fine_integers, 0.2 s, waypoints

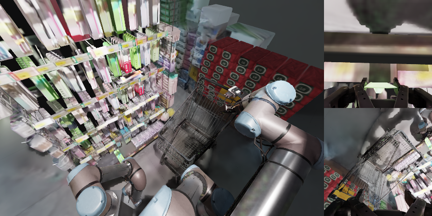R 373 -364 1042, 47 1 -88, 1 100 1, 87. L 447 396 0, 71 64 -31, -67 74 0, 60. Camera -74 3 1575, 66 -2 -75, 0 -100 3
37263,-36423,104243,193,26521,138,8740,44677,39565,-20,-6877,17844,5002,6030

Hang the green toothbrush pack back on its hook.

37263,-36423,104245,193,26521,138,8743,42919,46114,2076,-7681,17820,5452,2020
